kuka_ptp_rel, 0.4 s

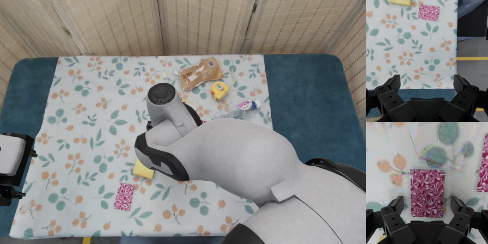R joints 22 36 9 -111 -7 147 3, 530 71 18, -1 2 -100, -22 -98 -2, 76. L joints 7 -33 11 -149 9 115 60, 342 378 296, -2 2 -100, -100 4 2, 85. Camera 240 2 863, 38 2 -92, 1 -100 -1

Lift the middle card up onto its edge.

R: PTP_REL {A1 -0.19, A2 0.29, A3 0.15, A4 0.20, A5 0.17, A6 -0.05, A7 -0.25}
